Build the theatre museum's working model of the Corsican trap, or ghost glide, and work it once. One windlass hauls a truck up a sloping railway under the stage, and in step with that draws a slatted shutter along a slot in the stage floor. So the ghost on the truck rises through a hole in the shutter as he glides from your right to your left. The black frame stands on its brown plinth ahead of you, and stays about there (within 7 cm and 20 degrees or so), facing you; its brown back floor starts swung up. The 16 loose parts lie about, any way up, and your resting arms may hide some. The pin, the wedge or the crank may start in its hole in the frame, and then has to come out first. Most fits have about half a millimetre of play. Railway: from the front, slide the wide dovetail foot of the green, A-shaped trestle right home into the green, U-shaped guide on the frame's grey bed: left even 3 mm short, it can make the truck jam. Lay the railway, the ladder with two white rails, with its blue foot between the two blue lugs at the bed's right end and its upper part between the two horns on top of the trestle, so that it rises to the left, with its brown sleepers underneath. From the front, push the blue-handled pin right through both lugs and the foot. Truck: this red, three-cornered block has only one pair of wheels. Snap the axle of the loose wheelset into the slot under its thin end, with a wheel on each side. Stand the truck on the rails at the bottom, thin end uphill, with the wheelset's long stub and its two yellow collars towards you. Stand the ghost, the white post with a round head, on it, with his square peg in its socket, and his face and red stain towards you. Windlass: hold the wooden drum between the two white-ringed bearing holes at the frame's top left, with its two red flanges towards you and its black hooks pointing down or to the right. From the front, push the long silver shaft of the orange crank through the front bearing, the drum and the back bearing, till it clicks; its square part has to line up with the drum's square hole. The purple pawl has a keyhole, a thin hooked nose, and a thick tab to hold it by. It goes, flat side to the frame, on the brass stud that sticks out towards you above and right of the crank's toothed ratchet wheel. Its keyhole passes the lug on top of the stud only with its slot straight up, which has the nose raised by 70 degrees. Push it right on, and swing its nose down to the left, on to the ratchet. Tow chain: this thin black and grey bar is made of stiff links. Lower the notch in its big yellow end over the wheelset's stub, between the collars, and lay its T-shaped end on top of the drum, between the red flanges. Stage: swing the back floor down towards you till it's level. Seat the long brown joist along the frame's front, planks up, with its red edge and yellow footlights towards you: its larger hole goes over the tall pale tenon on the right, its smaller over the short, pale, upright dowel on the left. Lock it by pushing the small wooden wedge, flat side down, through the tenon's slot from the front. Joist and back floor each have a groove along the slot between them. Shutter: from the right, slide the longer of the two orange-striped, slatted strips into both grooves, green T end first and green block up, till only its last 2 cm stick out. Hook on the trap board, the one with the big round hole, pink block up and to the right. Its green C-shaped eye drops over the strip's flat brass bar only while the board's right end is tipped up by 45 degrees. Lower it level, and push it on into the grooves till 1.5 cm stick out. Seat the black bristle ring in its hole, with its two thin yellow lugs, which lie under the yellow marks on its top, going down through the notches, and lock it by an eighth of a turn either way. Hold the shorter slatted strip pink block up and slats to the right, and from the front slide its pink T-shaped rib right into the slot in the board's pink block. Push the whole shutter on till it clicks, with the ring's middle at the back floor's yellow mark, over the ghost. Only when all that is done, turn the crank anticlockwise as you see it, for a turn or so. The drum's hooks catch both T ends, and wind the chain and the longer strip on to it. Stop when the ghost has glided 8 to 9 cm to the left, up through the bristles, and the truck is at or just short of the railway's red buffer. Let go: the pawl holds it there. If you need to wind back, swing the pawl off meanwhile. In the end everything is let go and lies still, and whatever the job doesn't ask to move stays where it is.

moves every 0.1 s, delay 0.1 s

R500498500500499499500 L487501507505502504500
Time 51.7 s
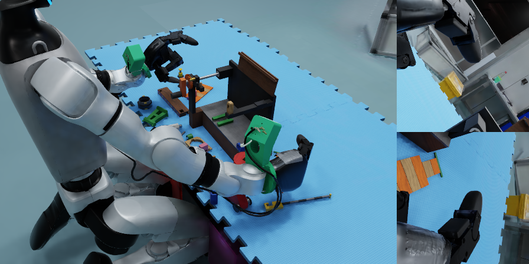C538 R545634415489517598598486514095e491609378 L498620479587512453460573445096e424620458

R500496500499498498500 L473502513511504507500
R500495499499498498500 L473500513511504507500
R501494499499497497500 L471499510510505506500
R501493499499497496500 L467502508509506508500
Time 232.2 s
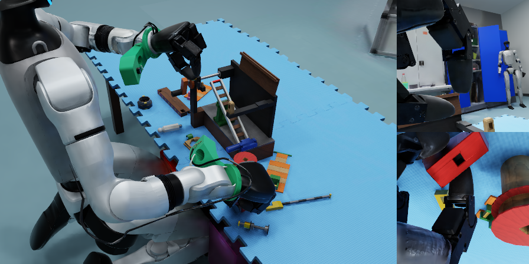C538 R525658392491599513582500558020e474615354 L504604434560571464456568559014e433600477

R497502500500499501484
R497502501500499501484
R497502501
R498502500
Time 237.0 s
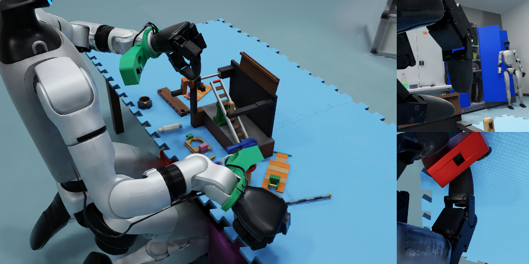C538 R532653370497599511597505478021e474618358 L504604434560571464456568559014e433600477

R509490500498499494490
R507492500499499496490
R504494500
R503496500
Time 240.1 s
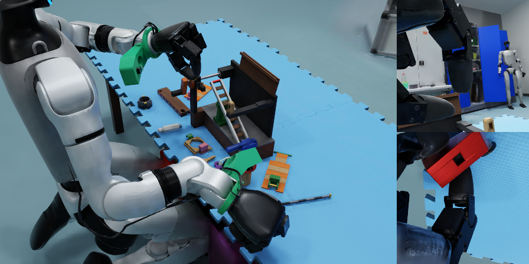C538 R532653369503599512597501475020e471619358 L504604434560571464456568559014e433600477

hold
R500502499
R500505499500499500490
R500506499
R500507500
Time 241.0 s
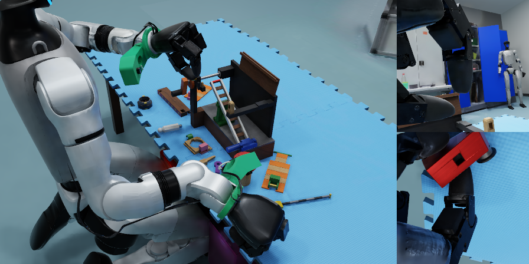C538 R532656368502599512597501476020e471619359 L504604434560571464456568559014e433600477

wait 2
R500501500498500500490
R501503500496500499490
R500505500496499499490
R500506499
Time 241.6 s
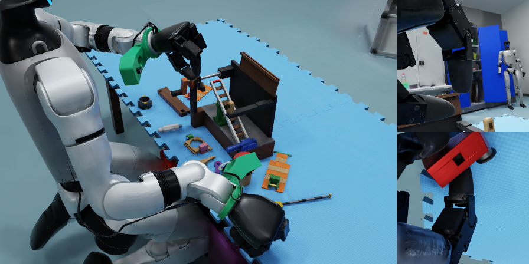C538 R532656368503599511597500476020e471619359 L504604434560571464456568559014e433600477

R500505499
R500506500
R499505500
R499504500
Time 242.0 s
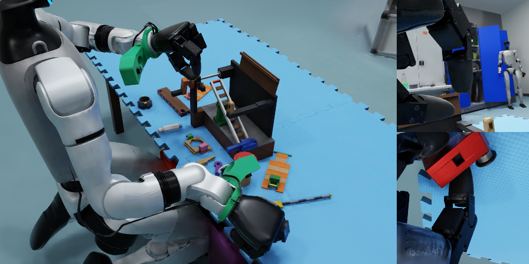C538 R533658368505600508597497477021e471620360 L504604434560571464456568559014e433600477

R498503499
R497503500
R497503500
R497503500
R497503500
R498503500
R498503500
R498503500
R498503500
R498502500
R498502500
R498502500
R498502500
R498502500
R498502500
R499502500
hold
R499501500
hold
R499495500
R499488500
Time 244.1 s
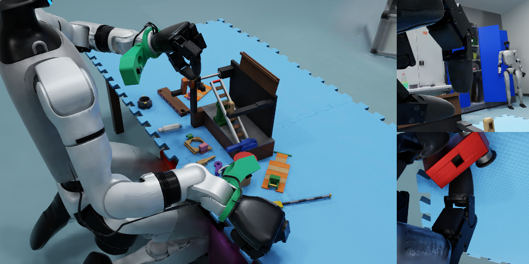C538 R533658368504600508597498477021e471620360 L504604434560571464456568559014e433600477

R499484506500497500490
R501480511498494497490
R503482520497489494490
R504485526496485493490
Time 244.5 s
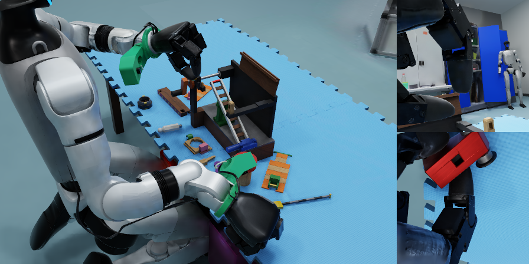C538 R529656370498599510598504480021e470619359 L504604434560571464456568559014e433600477

R502489529497483493490
R500490530497483493490
R500489530498483493490
R500489528498485493490
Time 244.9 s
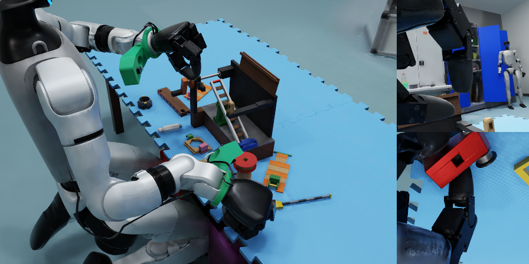C538 R527656380498600507600502499021e470620359 L504604434560571464456568559014e433600477

R502490521499489494490
R503489517499491494490
R503489515499491494490
R503489515499491494490
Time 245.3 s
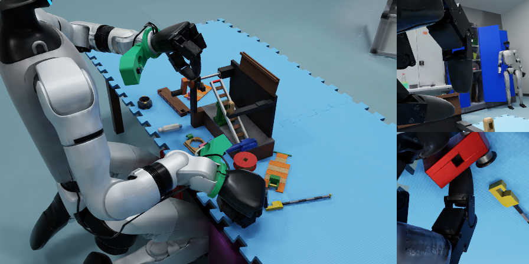C538 R524657385497600506599503510021e469620359 L504604434560571464456568559014e433600477

R504489513500492493490
R506489509500495494490
R506489508500496493490
R506489509500495494490
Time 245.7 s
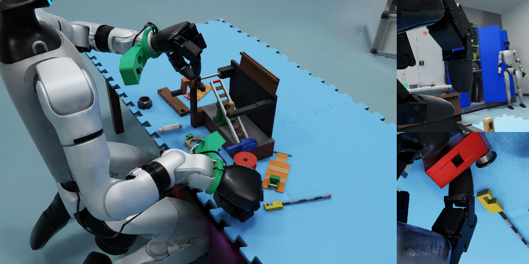C538 R523657388496600506599503515021e469620359 L504604434560571464456568559014e433600477

R506489511500495493490
R505489511500494494490
R507489508500496493490
R508488506500497493490
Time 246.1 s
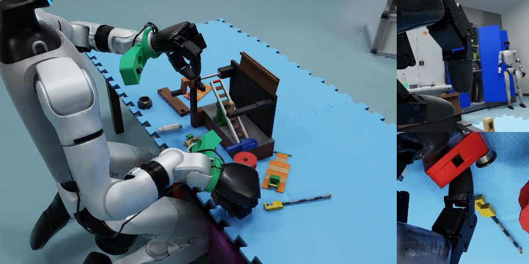C538 R522657390496600505598503519021e469620359 L504604434560571464456568559014e433600477

R509488504500498493490
R509488503500498494490
R509488503500499494490
R509489503500499494490
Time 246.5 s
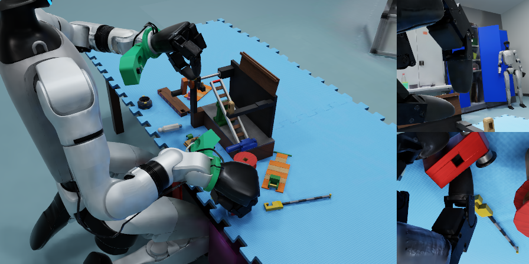C538 R522657390497600505598501520020e469620359 L504604434560571464456568559014e433600477

R508491502500499495490
R505494501500499497490
R503496501
R502497501
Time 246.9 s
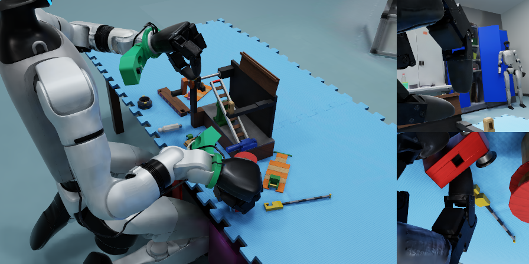C538 R524655391501600505598498521020e470620359 L504604434560571464456568559014e433600477

hold
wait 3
R500503500501501501490
R501506499
R501508499
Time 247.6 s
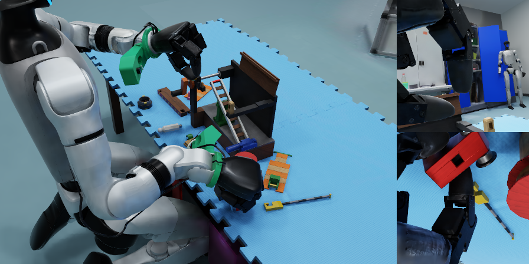C538 R524655391502600505598497521020e470620360 L504604434560571464456568559014e433600477

R499510500
R498509501
R499508501
R499506500
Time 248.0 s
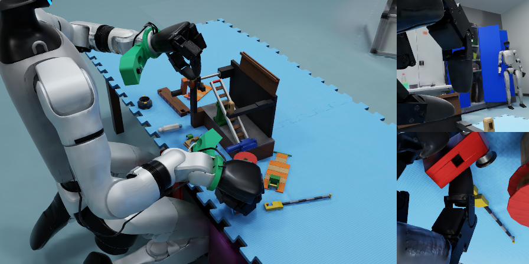C538 R525657391502600505598497521020e469620360 L504604434560571464456568559014e433600477

R498505500
R498503501
R498503501
R498503500
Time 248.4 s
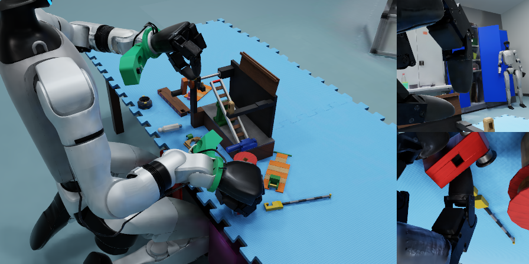C538 R525657391502600505598497521020e469620361 L504604434560571464456568559014e433600477

R498503500
R498502500
R499502500
hold
hold
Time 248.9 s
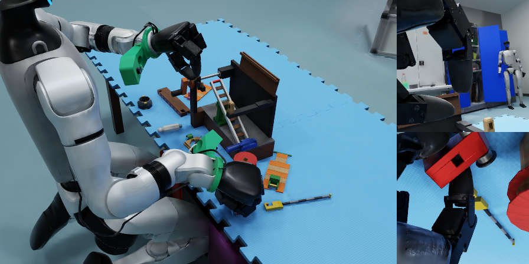C538 R525657391502600506598497521020e469621361 L504604434560571464456568559014e433600477

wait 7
R499500500500500501514
R499500500500500501512
R499500500500500501510
R500499500500500500505
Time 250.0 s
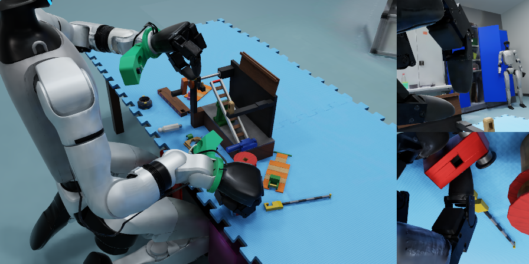C538 R524658391500600506598499521021e469621361 L504604434560571464456568559014e433600477

R500499500500499500505
R500499500500499499505
R500499500500500499505
hold
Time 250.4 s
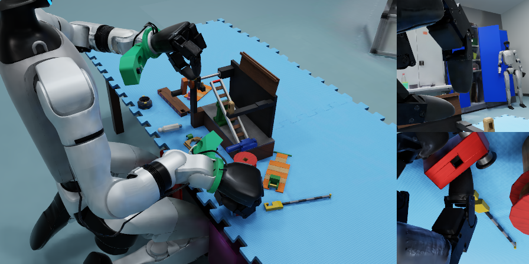C538 R524658391500600506598499521022e469620360 L504604434560571464456568559014e433600477

hold
hold
hold
R501493500 L498514502507497502540
R500487499 L495529505514494505540
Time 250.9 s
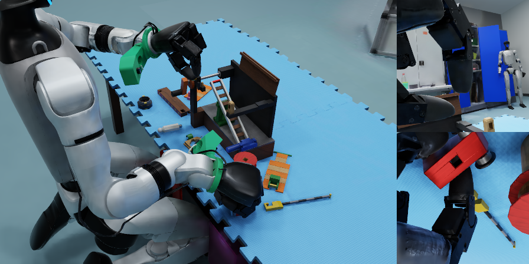C538 R524657391500600506598498521022e469620360 L504605434560572465455567559021e432600477

R500488499 L496527504513495505534
R500486503501499500512 L495528505514493505521
R499484506503499500512 L494531506516491505514
R501482498502501501510 L491534507519489505510
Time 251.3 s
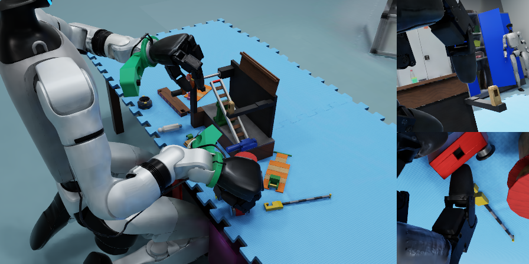C538 R524654392500600507598499521025e470620359 L503614436558579480447555565046e431601476

R504483490501503502508 L491530507518490504508
R505487487500503502507 L493521505513492502506
R504492492501503501506 L493516504511493501505
R502496497501502501505 L493513504510493501505
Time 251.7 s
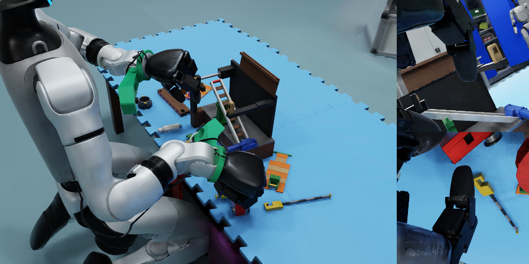C538 R524649389498600508598500520029e471618357 L500625439554584504436539566050e429604475

R501499498501501501505 L493512503509494501505
R502499498500501500505 L494509502508495500505
R502498498500501500505 L494508501507496500505
R502499498 L494507501506496500505
